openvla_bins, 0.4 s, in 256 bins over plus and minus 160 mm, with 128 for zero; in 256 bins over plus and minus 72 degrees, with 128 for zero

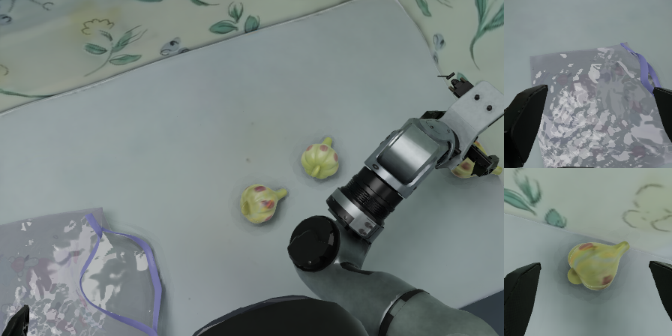R 316 -39 659, 70 -8 71, 52 74 -43, 79. L -301 167 511, 2 -56 83, 100 -3 -4, 82. Camera 713, 0 -32 -95

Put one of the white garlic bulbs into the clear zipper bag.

131 130 127 134 137 153 251 128 128 128 128 128 128 255
